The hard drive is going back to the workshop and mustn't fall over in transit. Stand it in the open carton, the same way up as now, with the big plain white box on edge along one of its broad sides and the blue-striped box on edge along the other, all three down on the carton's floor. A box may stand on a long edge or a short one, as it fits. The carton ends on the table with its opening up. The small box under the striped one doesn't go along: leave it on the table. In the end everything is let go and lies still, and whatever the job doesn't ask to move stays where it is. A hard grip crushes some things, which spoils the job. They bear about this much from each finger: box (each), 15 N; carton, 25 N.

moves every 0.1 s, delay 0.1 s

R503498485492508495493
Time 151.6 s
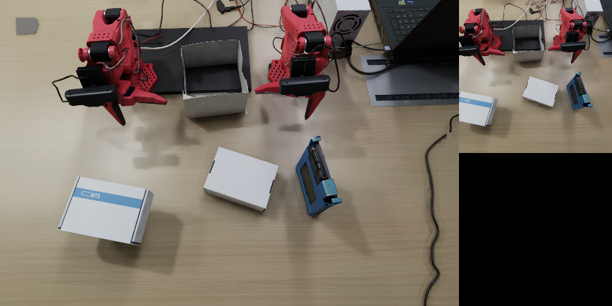C569 R445645317502592462401508514116 L537645320504590457600494497116

R506496470485515489493 L500502502
R510495459480522481483 L500502502
R514494452475525472487
R516496458475523467479
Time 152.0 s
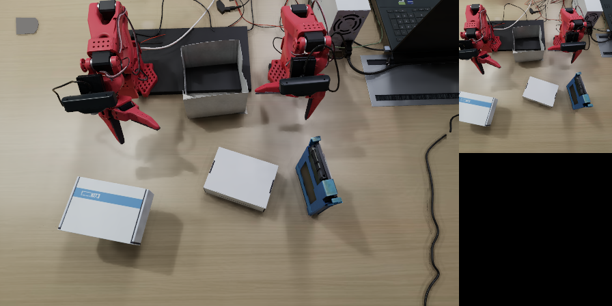C569 R447641298507571430418544536099 L537645320504590457600494497116

R515497468479518466486
R511501484489509478491
R511501489489506479486
R510498491488505480487
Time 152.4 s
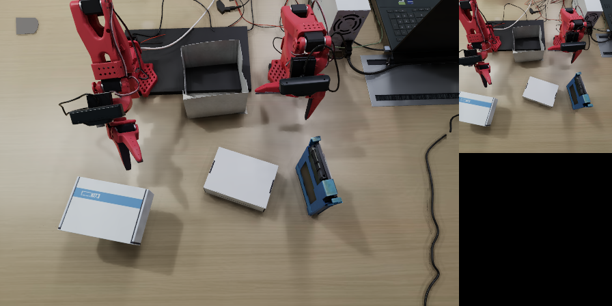C569 R450640287514545412452581534082 L537645320504590457600494497116

R511499491487504476492
R510497492487503478500
R510500495490501479492
R511497493487500474492
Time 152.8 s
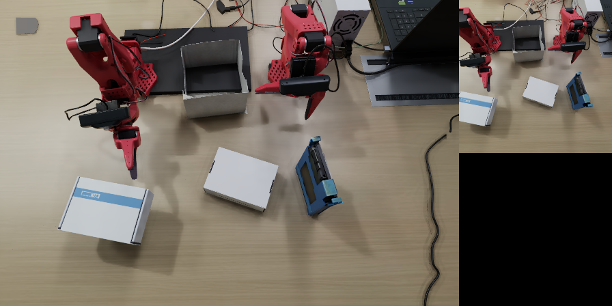C569 R452639284517523404483596520071 L537645320504590457600494497116

R509499497493499484495
R507500500498497496500
R506500501
R505498501
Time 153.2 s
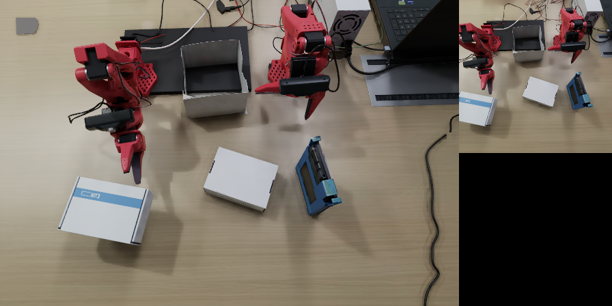C569 R453639283519514403495599513067 L537645320504590457600494497116

R505499501
R505500501
R503500501
R502500501
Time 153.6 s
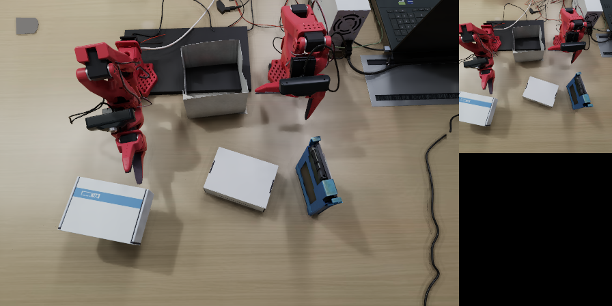C569 R454639283521514403496599513067 L537645320504590457600494497116

hold
hold
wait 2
R499499494500501500500
R498499488
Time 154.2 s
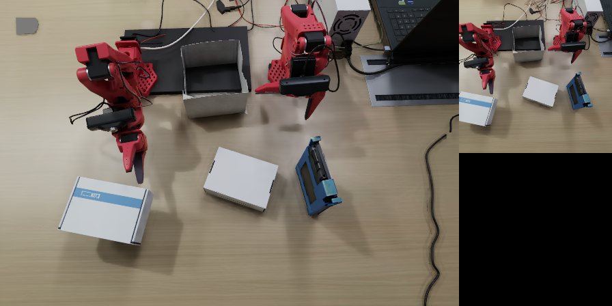C569 R455639283521514403496599513067 L537645320504590457600494497116

R496500481500503500500
R494498476499505500500
R492496478499505500495
R489495481500506500495
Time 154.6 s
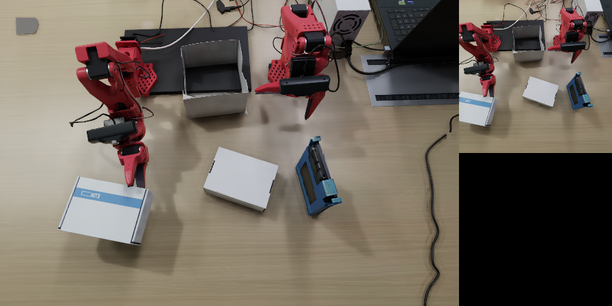C569 R456639275521515403496599514065 L537645320504590457600494497116

R489493489500505499490
R491492495499504499492
R492496498500503500489
R492499498500503501489
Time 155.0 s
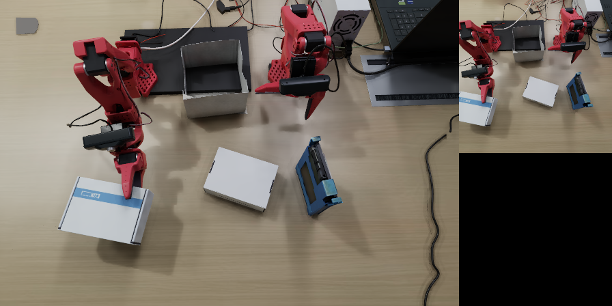C569 R455637272519514403497599513054 L537645320504590457600494497116

R492499498500503501489
R492499499500503500489
R492499499500503500489
R492498498500503500489
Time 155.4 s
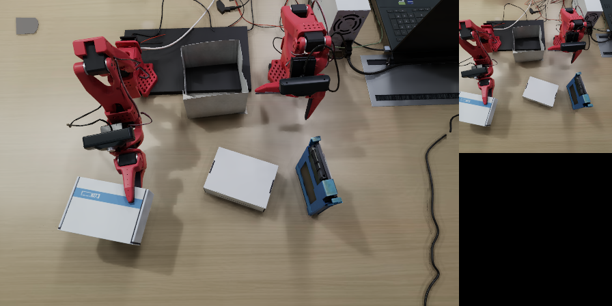C569 R455637272518514403497599513042 L537645320504590457600494497116

R494499499500502500489
R497499499499501500495
R498499500499501500495
R498501500501501500495
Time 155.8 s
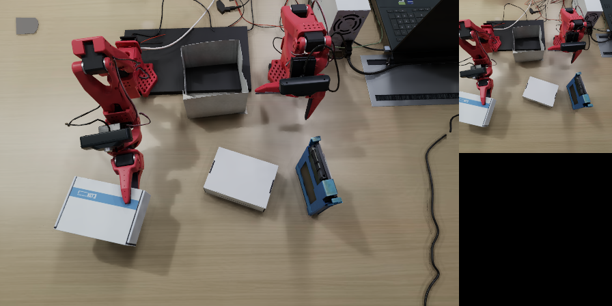C569 R453637272517514402497599514041 L537645320504590457600494497116

R499500500500500500505
R502493500
R504488501500498500500
R518484504497491512500
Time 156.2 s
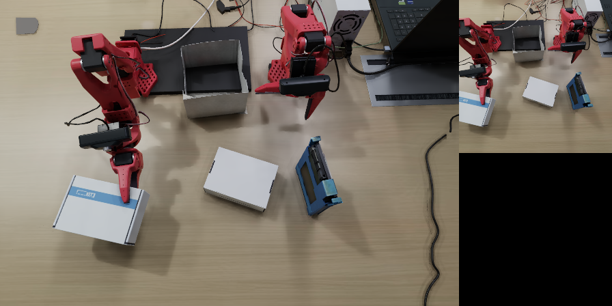C569 R453635272517515402497599515041 L537645320504590457600494497116

R532485507494484524500
R534494510493482535500
R526503512493483541500
R517509512493485543500
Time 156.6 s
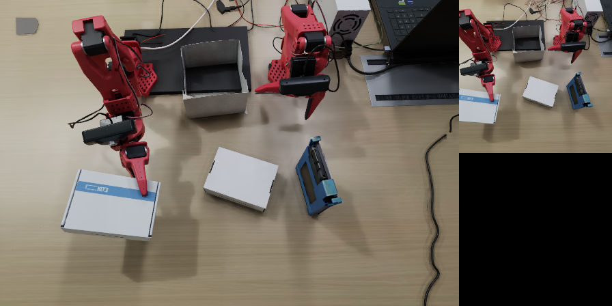C569 R461632275526518405449586502041 L537645320504590457600494497116

R513511511493485543500
R510512511493485543500
R511512511493483543500
R510512511493482542500
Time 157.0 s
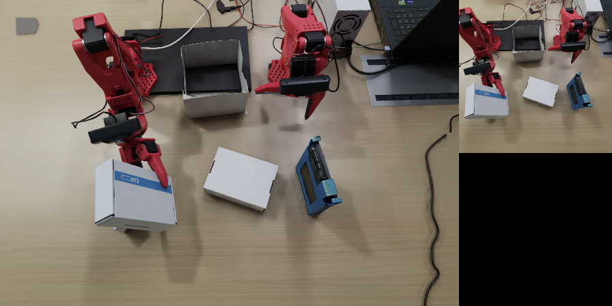C569 R463638279528530409408534483041 L537645320504590457600494497116

R510512511492481541500
R509515508495487524500
R508519505499493508500
R508516503499496503500
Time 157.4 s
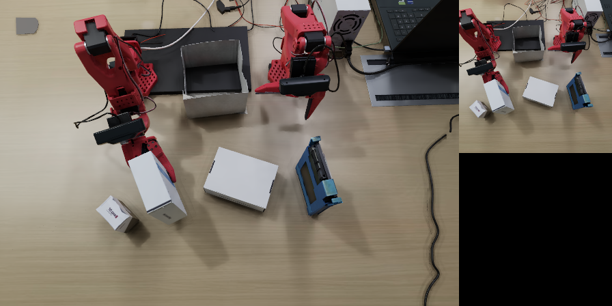C569 R463646282529538412406496467041 L537645320504590457600494497116

R509508501498496500500
R508503500498497500500
R508500501499497500500
R508498501498497500500
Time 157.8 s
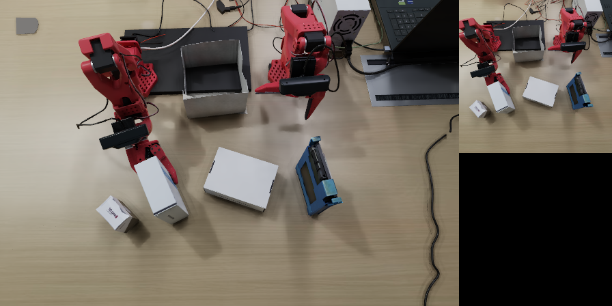C569 R463649282529538412406496467041 L537645320504590457600494497116

R508497501498497500500
R508498501499497500500
R508498501499497500500
R504498500
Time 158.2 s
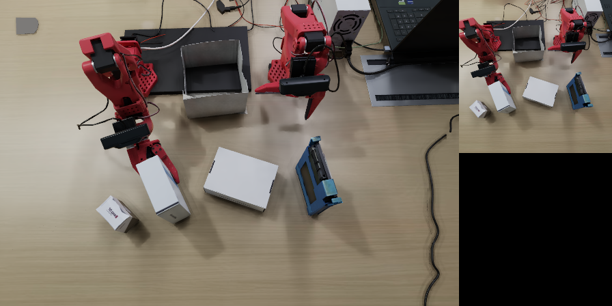C569 R465648282531537412406496466041 L537645320504590457600494497116

R503499500
R502499500
hold
hold
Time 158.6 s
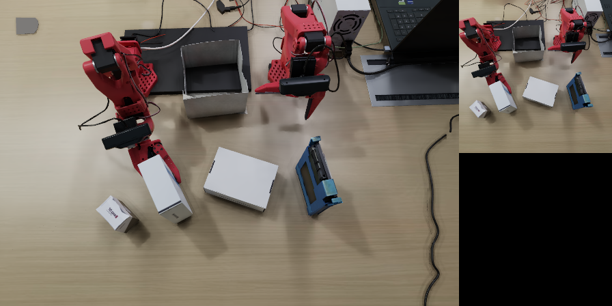C569 R465648282532536412407496465041 L537645320504590457600494497116

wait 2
R500502500
R500504500
R498504499500501500523
R495501498500502500523
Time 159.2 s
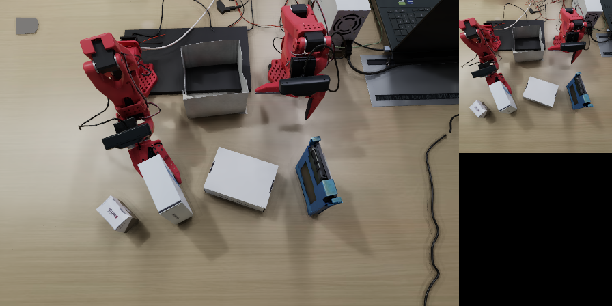C569 R466647281532534412407495465047 L537645320504590457600494497116

R493481501507502504526
R492466502513502507513
R492475503510502505507
R493477500513502506500
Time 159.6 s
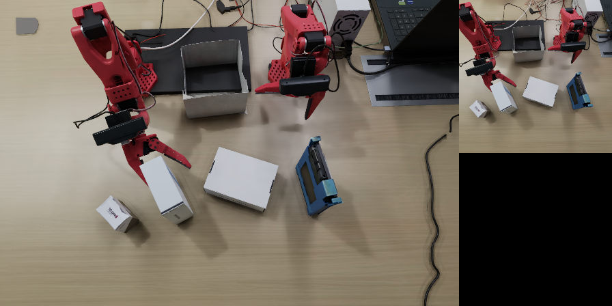C569 R466636281531543415407494463072 L537645320504590457600494497116

R494482499513502506500
R495465495512502506500
R501481486527501511500
R509487472527500511500
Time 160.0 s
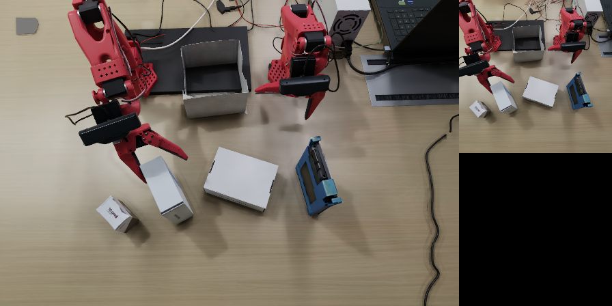C569 R466624279525565428408493461073 L537645320504590457600494497116

R509506483522498509495
R508508495510497504495
R505508501504498501489
R501507501503499501489
